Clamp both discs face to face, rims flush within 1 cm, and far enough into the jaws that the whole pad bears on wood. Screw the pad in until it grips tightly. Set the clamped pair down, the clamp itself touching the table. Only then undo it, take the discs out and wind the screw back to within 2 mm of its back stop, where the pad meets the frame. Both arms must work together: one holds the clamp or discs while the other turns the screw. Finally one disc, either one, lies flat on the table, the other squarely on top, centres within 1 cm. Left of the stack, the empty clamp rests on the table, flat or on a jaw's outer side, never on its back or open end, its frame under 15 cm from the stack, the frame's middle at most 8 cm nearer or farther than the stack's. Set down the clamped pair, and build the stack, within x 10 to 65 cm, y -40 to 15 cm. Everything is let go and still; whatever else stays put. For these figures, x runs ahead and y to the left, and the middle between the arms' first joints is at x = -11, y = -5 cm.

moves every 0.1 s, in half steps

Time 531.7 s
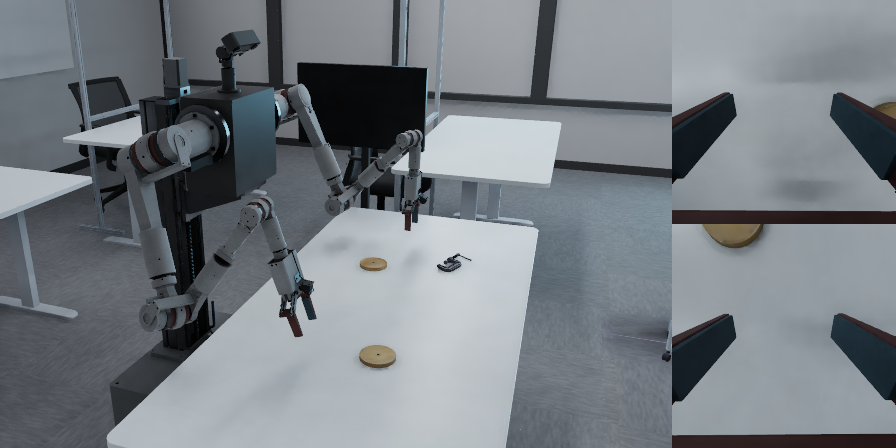C521 R482702594530595489465500406079e403693603 L564703774500600499462499407079e508682803

L500500494e500500500
L499498475e504496501
L493500451501500496500e507496502
L484502431500498494500e510496503
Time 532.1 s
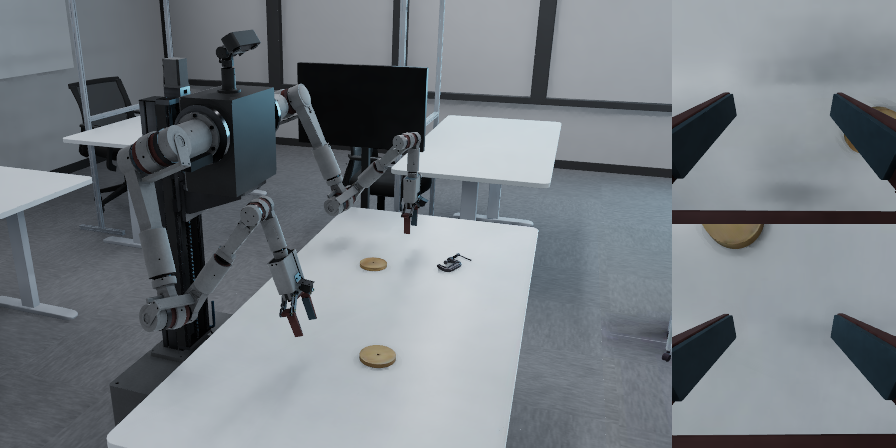C521 R482702594530595489465500406079e404693603 L562704766501600498463499407079e509682803

L473506418e512494504
L460512414e516492503
L448518415502500499500e513492502
L436522423e511494500
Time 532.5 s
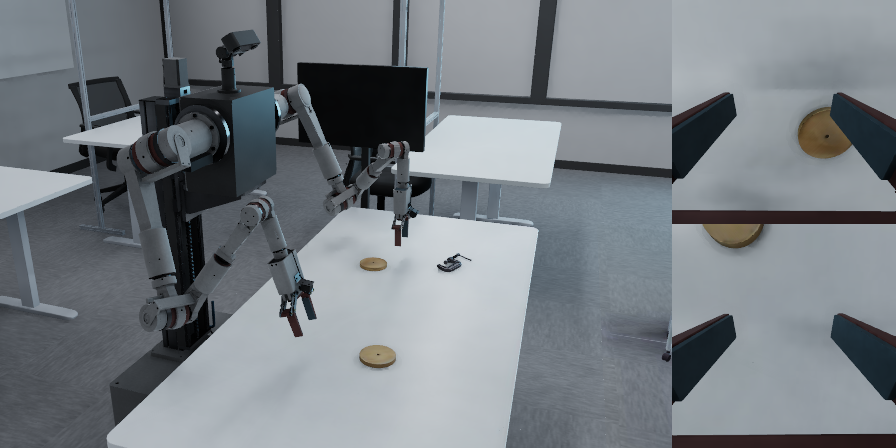C521 R482702594530595489465500406079e404693603 L551708747502600499465499406079e511681804

L434522435503500501500e511494500
L439520450501498504500e511494500
L449518465e507496502
L470510483503500501500e504496501
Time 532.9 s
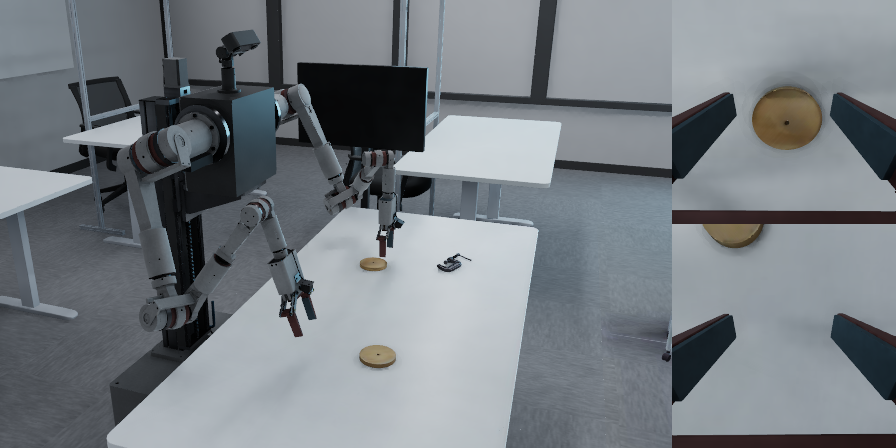C521 R482702594530595489465500406079e404693603 L539712737500600499466499406079e512680804

L492502495e504496499
L504498499
L504496501
L503496501
L503498501
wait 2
R506502498e506500500
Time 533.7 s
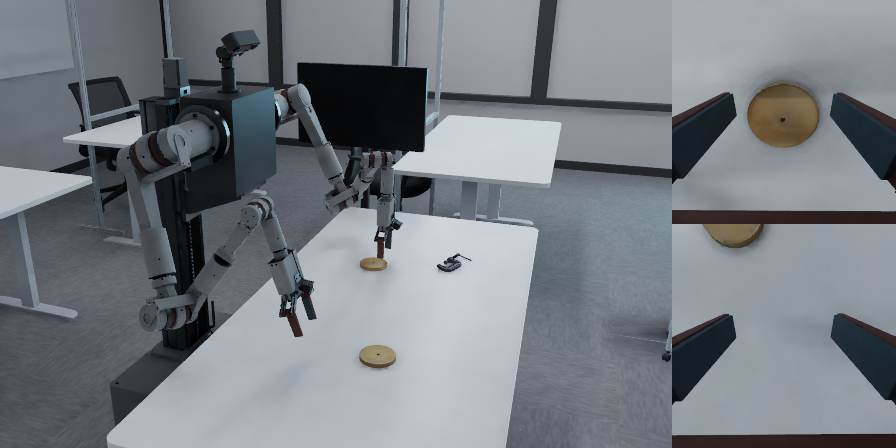C521 R482702594530595489465500406079e404693604 L538713737499600500466500406079e513680804

R522506496503502501500e520498501
R542510493506504504500e542494504
R562514490508504505500e562488505
R578518491509504507500e575484507
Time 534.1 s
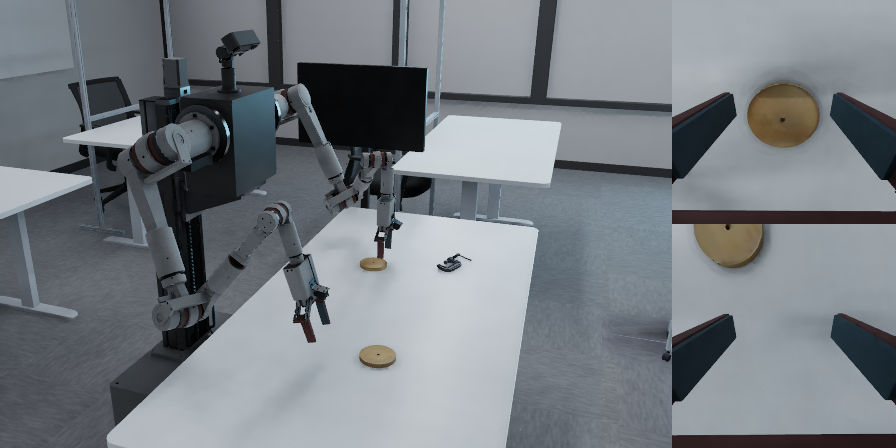C521 R490705591527596492462503407079e411692604 L538713737499600500466500406079e513680804

R587522494510502511500e586476507
R596520499510500511500e593470509
R597516503509500512500e596462512
R593516511507498514500e597456514
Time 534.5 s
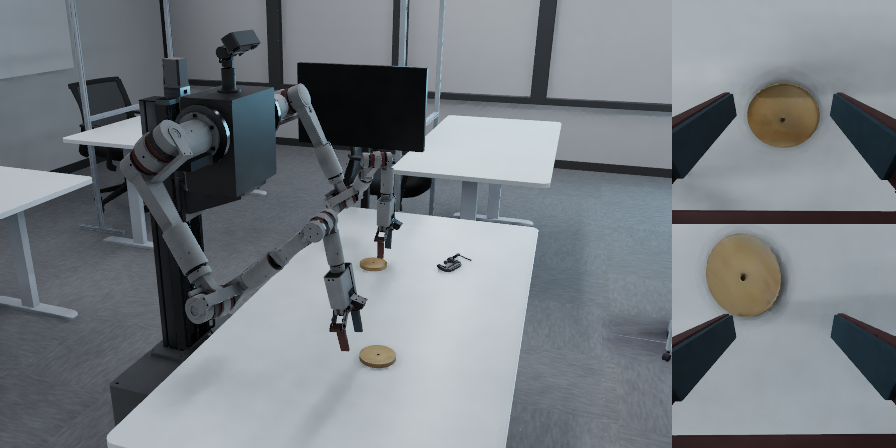C521 R512710591517599499460506408079e432684607 L538713737499600500466500406079e513680804

R588512515505496515500e594452513
R579510518502496516500e586448514
R571504519499496515500e579448514
R556500520500494513500e567452514
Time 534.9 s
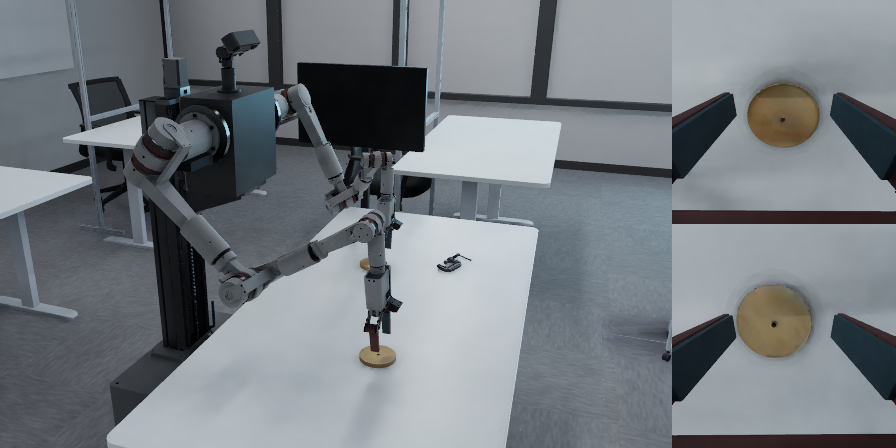C521 R528712594505600500462502407079e449674609 L538713737499600500466500406079e513680804

R544498516500494511500e553458513
R532498512499496509500e539468509
R516498509499496504500e523480504
R506498504e507494502
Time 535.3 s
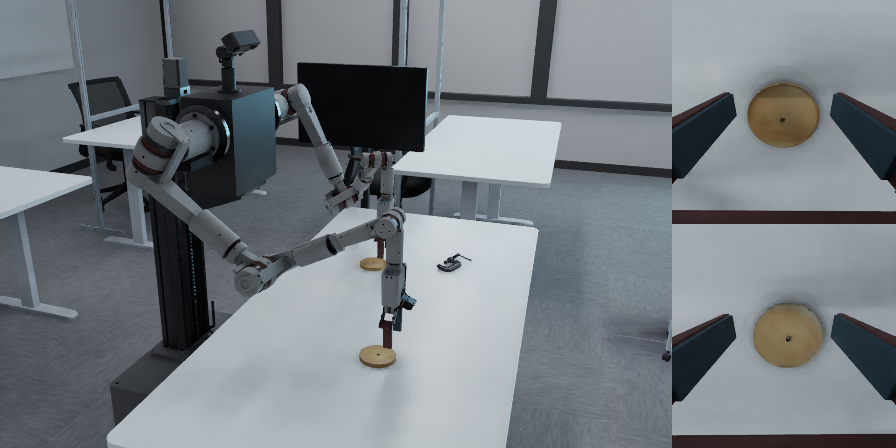C521 R534711596500600500465500406079e457669611 L538713737499600500466500406079e513680804

hold
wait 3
R503512497
R507522491
R504516494
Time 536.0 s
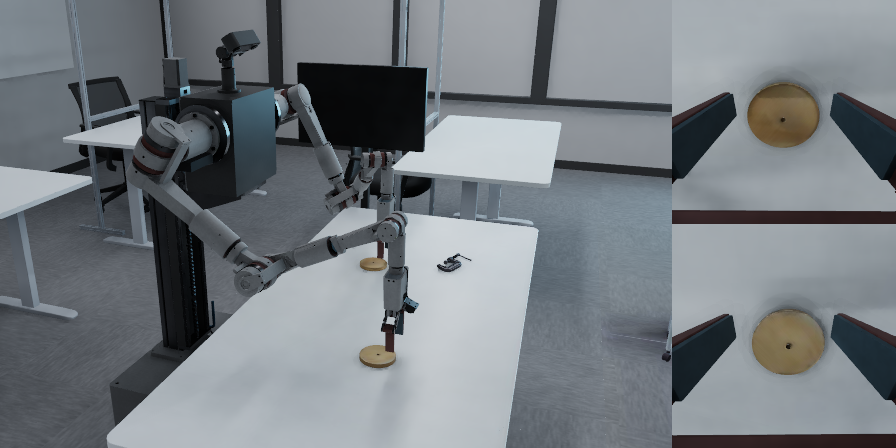C521 R535714595501600500466500406079e457669611 L538713737499600500466500406079e513680804

R502516495 L506510498
R504520494 L509520497
R502518495 L510522498
R503520497 L508524499
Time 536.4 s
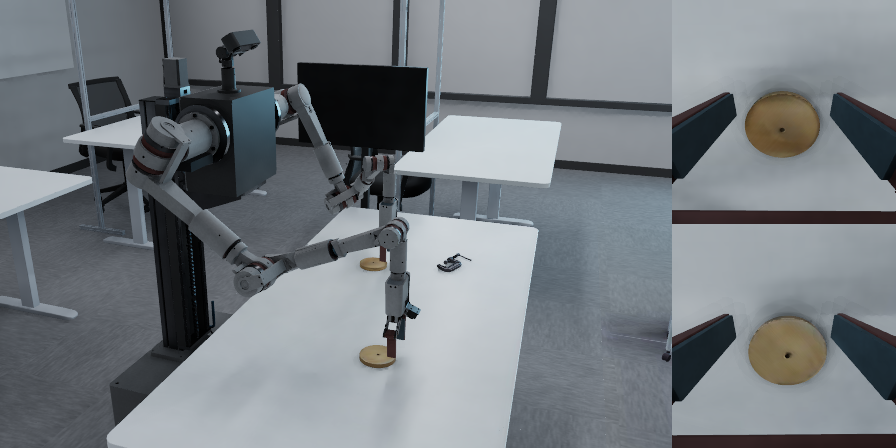C521 R536718595501600500466500406079e456669611 L540716736499600499466499406079e513680805

R503524497 L506526500
R501520497 L504522501
R499520498 L502522499
R500522500 L500526500
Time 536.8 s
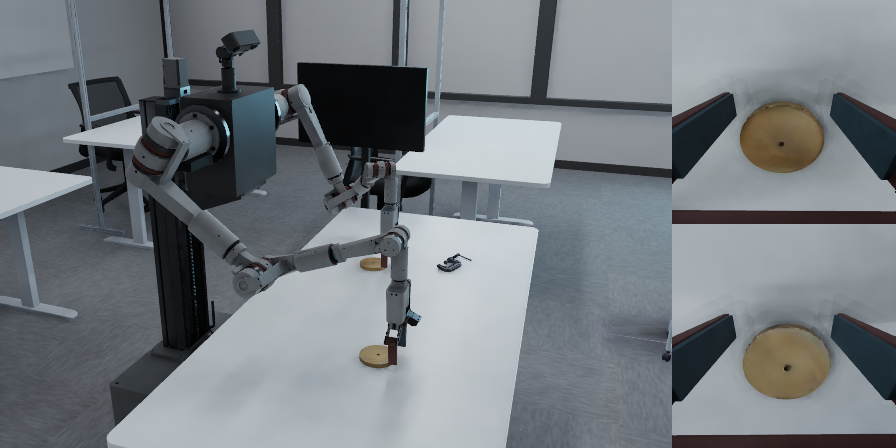C521 R537722594501600500466500406079e455670611 L541721735500600499466499406079e512681806

R498520501 L499524503
R492512503 L493514505
R487504505 L488506507
R485502505 L485502505
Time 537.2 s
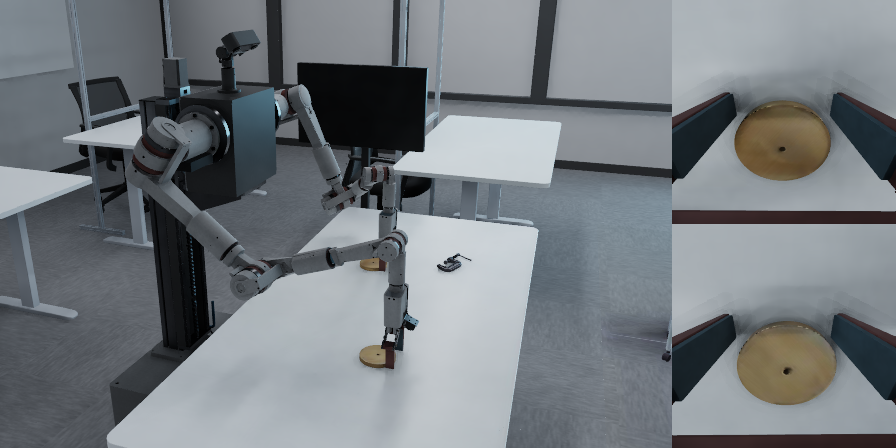C521 R535725595501600500466500406079e454672612 L539724736499600499466499406079e510682808

R485502505 L485500505
R487500505 L487500505
R488500502 L489502504
R492502503 L492500503
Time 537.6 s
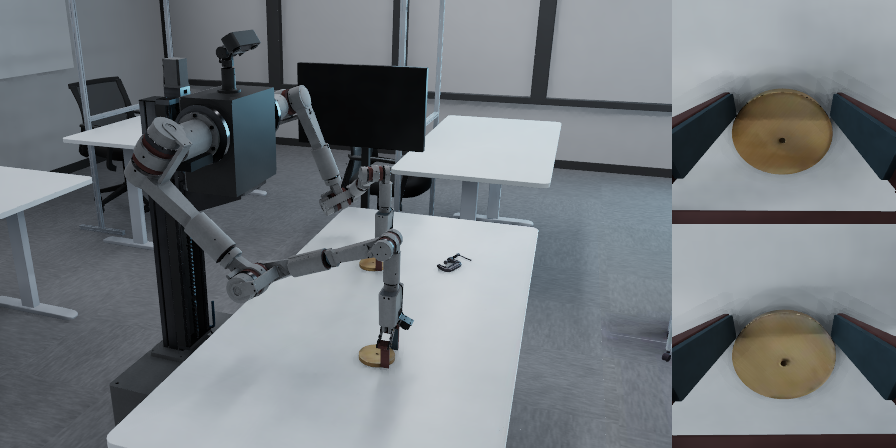C521 R532725595501600500466500406079e452673612 L537724737499600499466499406079e509683809

R498502501
R500500500500502500488 L500500500500500500487
R500500500500502500488 L500502500500500500487
R500500500500500500489 L500500500500500500490
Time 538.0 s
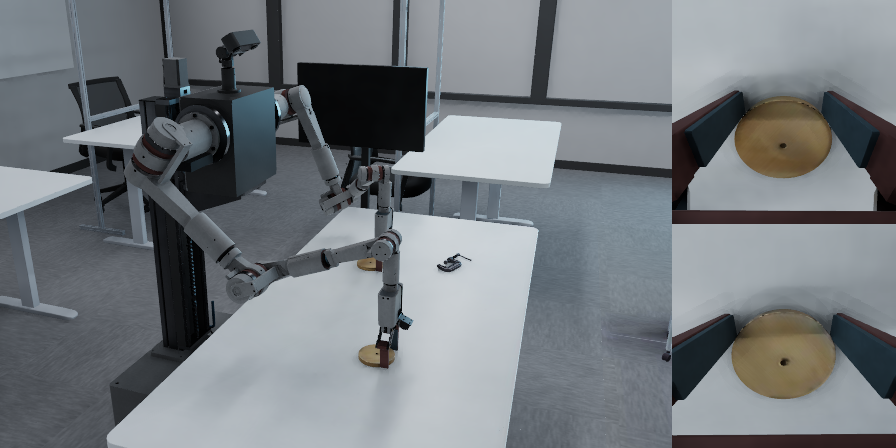C521 R532725595501600500465500406078e451674612 L537724737500600499466499406067e509683809

R500500500501500502490
R500500500500500500490
hold
hold
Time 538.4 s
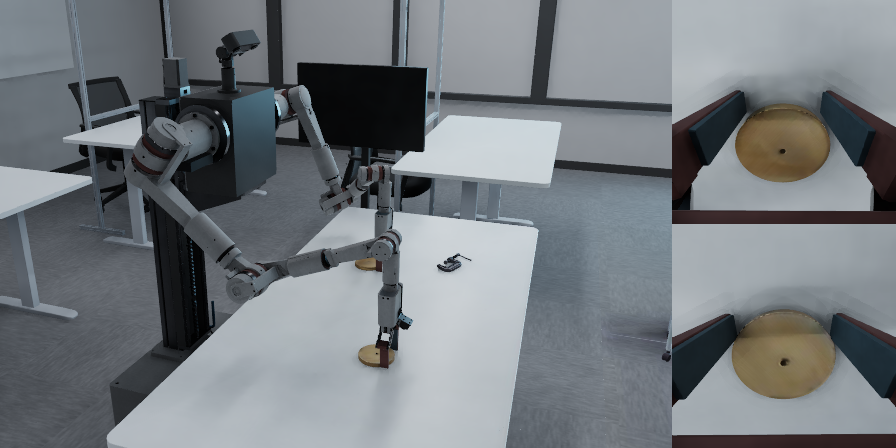C521 R532725595501600500466500406077e452674612 L537724737500600499466499406066e509683809

hold
hold
R500488500 L500490500
R500476500 L500476500
R500480500 L502480499
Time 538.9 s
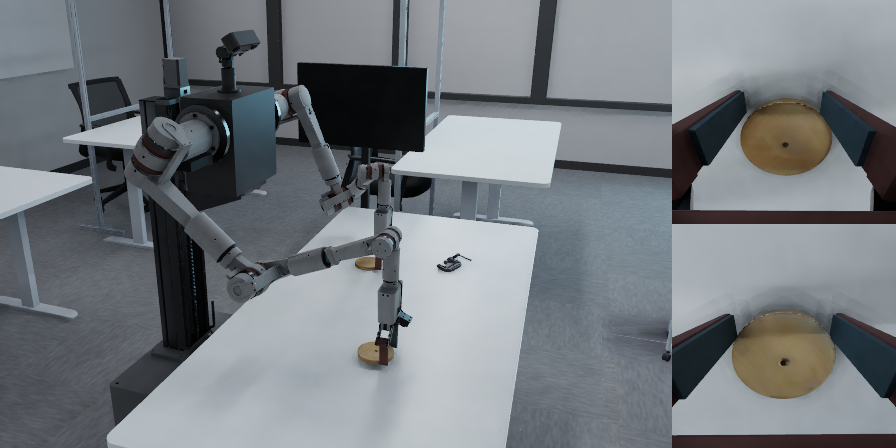C521 R532722596500600500466500406077e452673612 L536722738500600500466500406066e509683808

R502480499 L502480499
R502474499 L500474500
R502470499 L501472497
R502472499 L501472497
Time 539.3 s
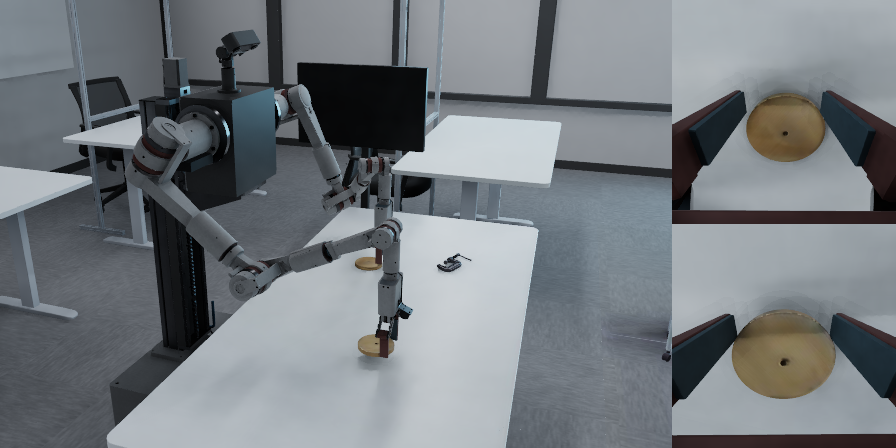C521 R532717596500600500466500406077e454672612 L536716738499600500466500406066e511682806

R500484500 L499484498
R500496500 L500496500
hold
hold
hold
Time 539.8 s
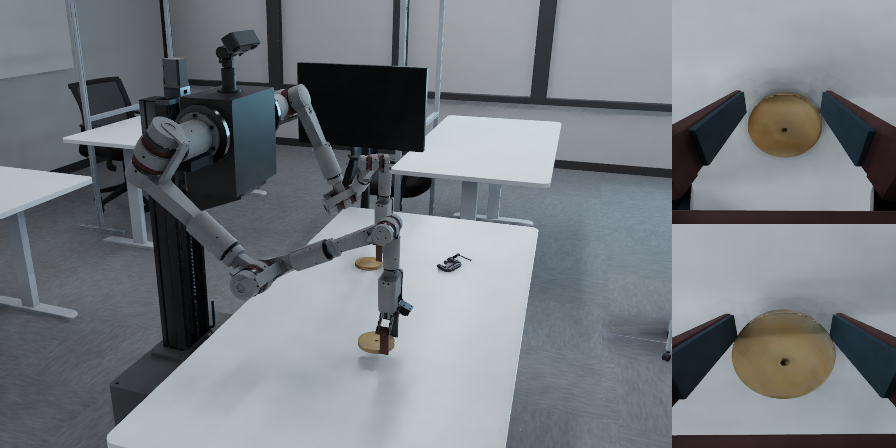C521 R532715596500600500466500406077e454671611 L537715738500600500466500406066e511681805

L508494497500500500512
L515490495500500500512
L511494496500500500509
L504498499
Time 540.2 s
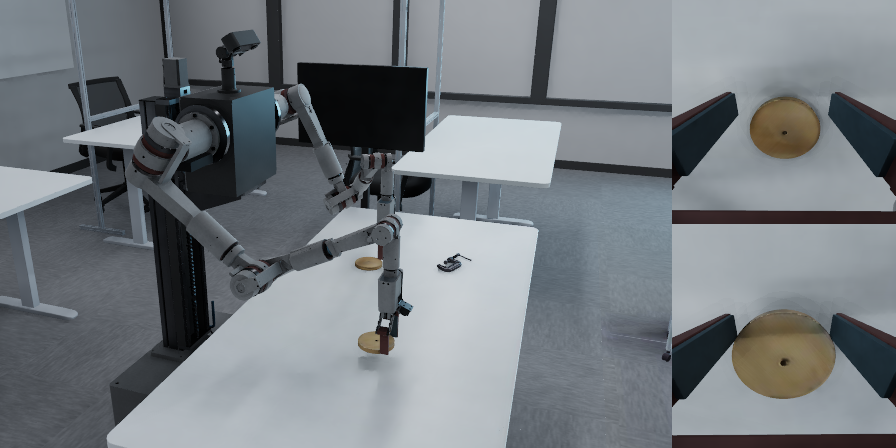C521 R532715596500600500466500406077e454671611 L538714737500600500466500406077e512680805

hold
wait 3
L496512501
L494522500
L496518499
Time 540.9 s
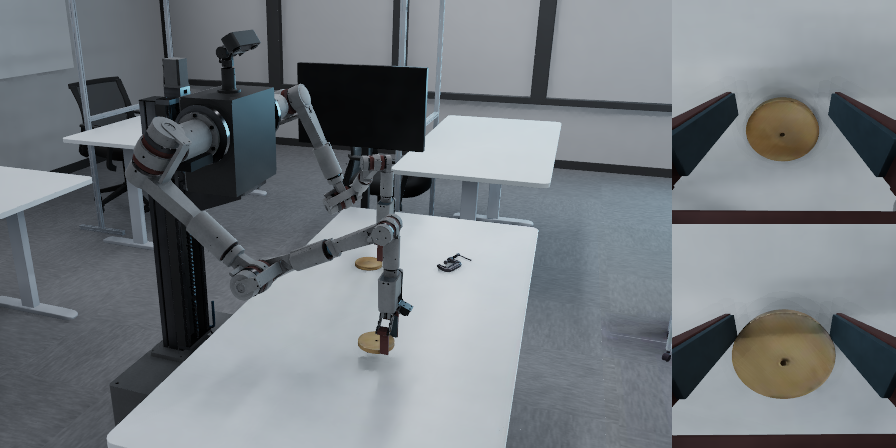C521 R532715596500600500466500406077e454671611 L538715737500600500466499406077e512681805

L496520501
L496526501
L496520501
L496520501
